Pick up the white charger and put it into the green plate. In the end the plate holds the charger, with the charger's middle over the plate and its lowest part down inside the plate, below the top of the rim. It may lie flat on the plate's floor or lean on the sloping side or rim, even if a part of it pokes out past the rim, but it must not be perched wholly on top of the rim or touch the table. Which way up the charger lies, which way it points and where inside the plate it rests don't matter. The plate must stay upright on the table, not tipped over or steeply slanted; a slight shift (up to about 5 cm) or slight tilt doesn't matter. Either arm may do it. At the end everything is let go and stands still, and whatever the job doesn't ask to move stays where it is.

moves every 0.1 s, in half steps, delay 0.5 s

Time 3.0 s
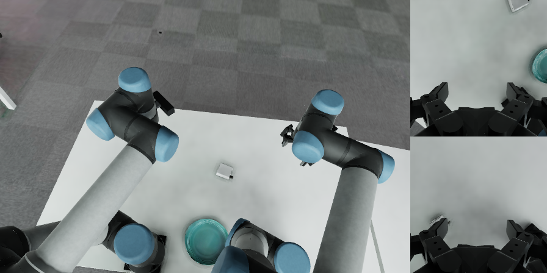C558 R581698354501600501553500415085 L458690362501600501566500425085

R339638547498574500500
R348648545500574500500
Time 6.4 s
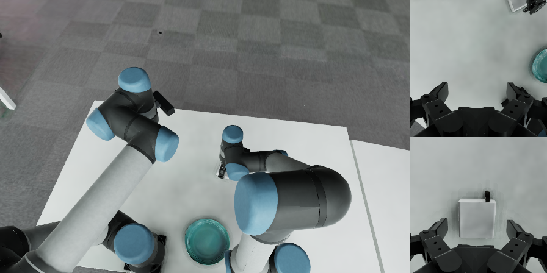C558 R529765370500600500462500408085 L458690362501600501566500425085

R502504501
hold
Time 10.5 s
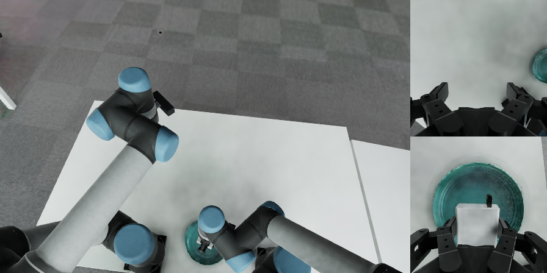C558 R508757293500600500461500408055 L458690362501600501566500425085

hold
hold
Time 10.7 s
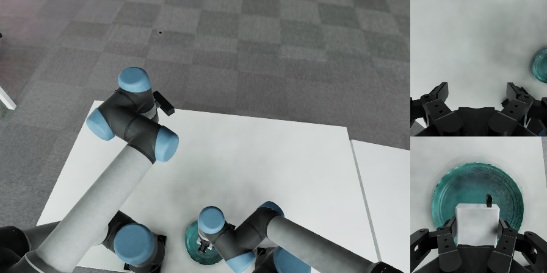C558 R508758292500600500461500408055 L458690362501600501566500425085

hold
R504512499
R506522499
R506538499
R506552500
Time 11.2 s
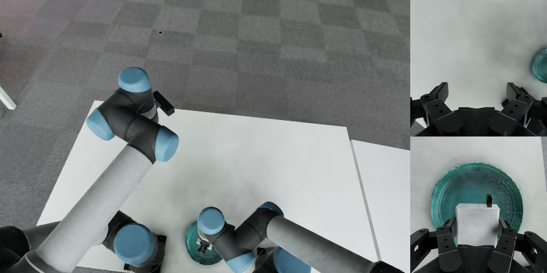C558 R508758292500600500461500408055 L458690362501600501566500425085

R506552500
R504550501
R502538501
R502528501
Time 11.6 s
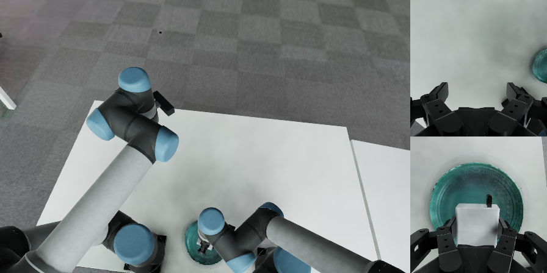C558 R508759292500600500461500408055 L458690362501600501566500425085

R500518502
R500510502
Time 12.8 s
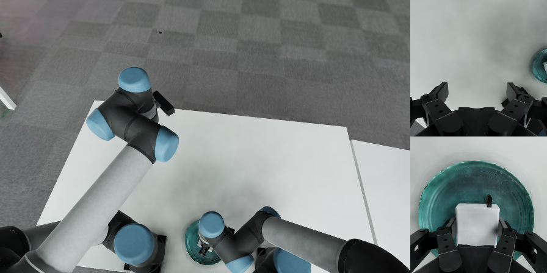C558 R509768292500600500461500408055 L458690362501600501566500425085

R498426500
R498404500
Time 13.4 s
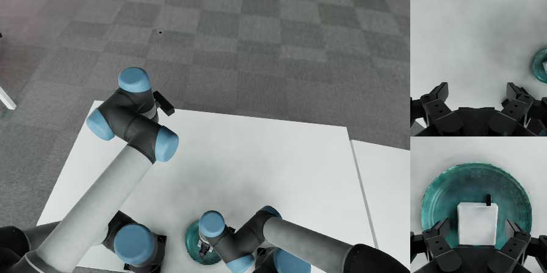C558 R509765292501600500461500408080 L458690362501600501566500425085

R500430500
R500454500
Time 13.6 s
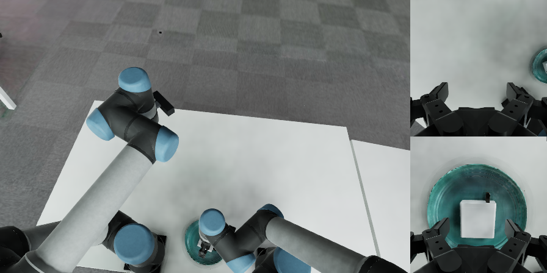C558 R509760292501600500461500408080 L458690362501600501566500425085

R500472500
R500484500
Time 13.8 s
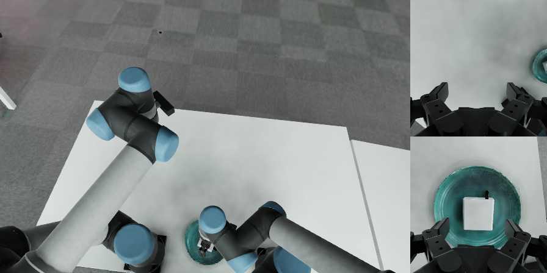C558 R509753292501600500461500408080 L458690362501600501566500425085

R498490500
R498494500
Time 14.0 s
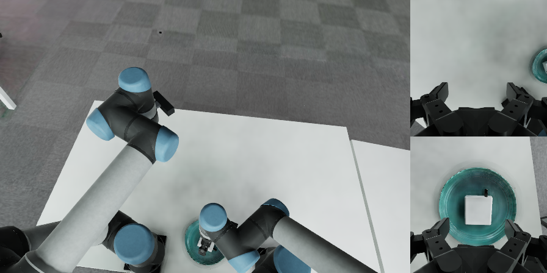C558 R509748292501600500461500408080 L458690362501600501566500425085

hold
hold
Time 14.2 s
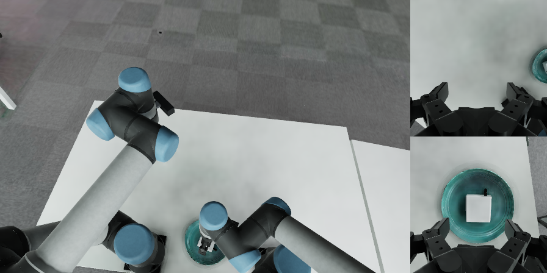C558 R509745292501600500461500408080 L458690362501600501566500425085

hold
hold
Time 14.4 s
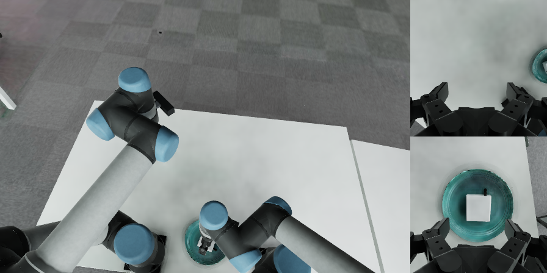C558 R509743292501600500461500408080 L458690362501600501566500425085

hold
hold
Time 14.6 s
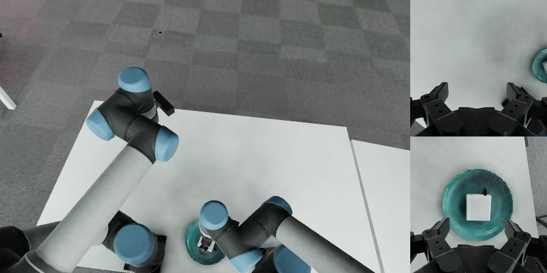C558 R509743292500600500461500408080 L458690362501600501566500425085

hold
hold
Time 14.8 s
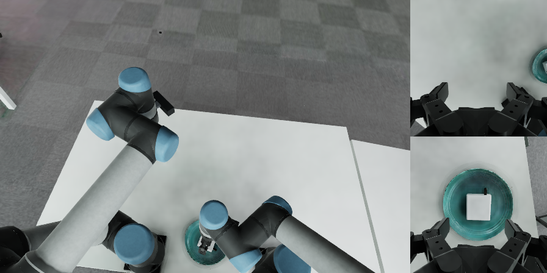C558 R509743292500600500461500408080 L458690362501600501566500425085

hold
hold
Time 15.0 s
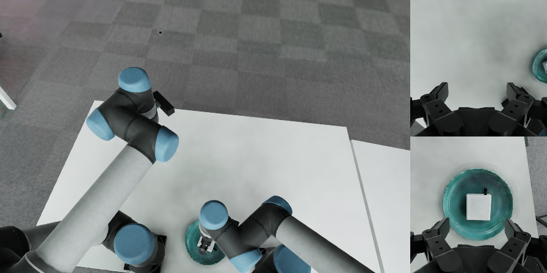C558 R509743292500600500461500408080 L458690362501600501566500425085

hold
hold
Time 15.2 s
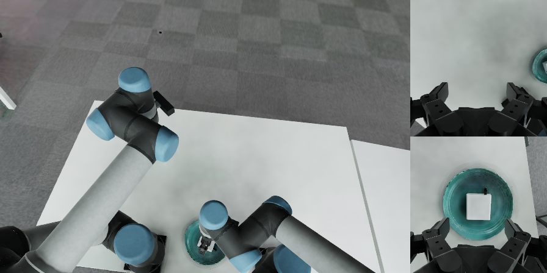C558 R509743292500600500461500408080 L458690362501600501566500425085

hold
hold
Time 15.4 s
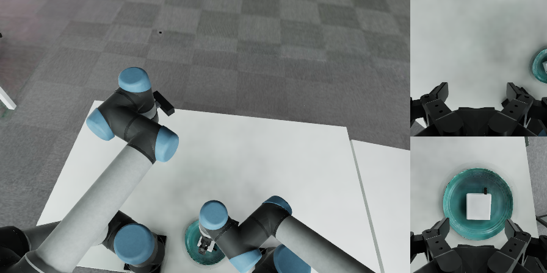C558 R509743292500600500461501408080 L458690362501600501566500425085

hold
hold
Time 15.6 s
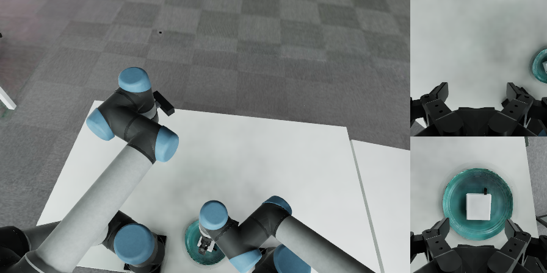C558 R509743292500600500461500408080 L458690362501600501566500425085

hold
hold
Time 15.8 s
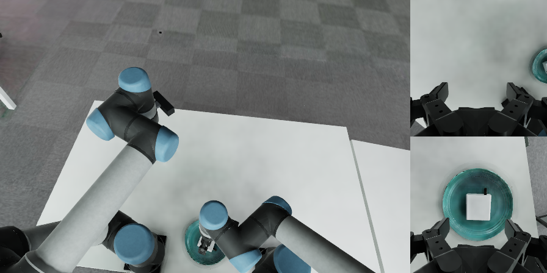C558 R509743292500600500461500408080 L458690362501600501566500425085

done
